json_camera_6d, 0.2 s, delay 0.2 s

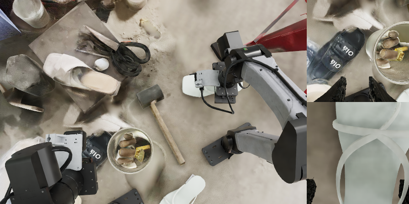R 231 -50 755, 2 23 97, 2 -97 23, 93. L -166 146 511, 0 -13 99, 100 -7 -1, 27. Camera 782, 0 -17 -99
{"right": {"position": [0.231, -0.050, 0.755], "rotation": [-1.000, -0.011, 0.024, 0.016, -0.974, 0.227], "gripper": 0.093}, "left": {"position": [-0.166, 0.146, 0.511], "rotation": [-0.067, -0.990, -0.125, 0.998, -0.067, -0.009], "gripper": 0.027}}

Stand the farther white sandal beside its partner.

{"right": {"position": [0.229, -0.061, 0.762], "rotation": [-1.000, -0.023, 0.009, 0.024, -0.983, 0.184], "gripper": 0.094}, "left": {"position": [-0.201, 0.151, 0.485], "rotation": [-0.192, -0.960, -0.205, 0.978, -0.204, 0.037], "gripper": 0.028}}
